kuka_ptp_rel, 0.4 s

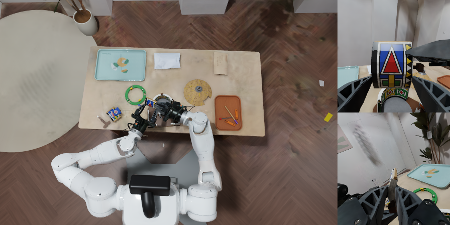R joints -79 -74 78 -100 35 39 44, 455 29 233, 38 92 -8, 82 -37 -44, 11. L joints 53 -33 -8 -120 -53 -16 41, 455 62 192, 90 -41 -10, -41 -91 9, 64. Camera 112 -71 1398, 26 2 -97, 5 -100 -1

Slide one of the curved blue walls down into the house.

R: PTP_REL {A1 -0.02, A2 -0.03, A3 0.04, A4 0.04, A5 -0.02, A6 -0.06, A7 0.07}
R: GRIP(0.0)
L: PTP_REL {A1 0.02, A2 0.00, A3 -0.01, A4 0.05, A5 0.19, A6 -0.14, A7 0.08}
L: GRIP(61.2)
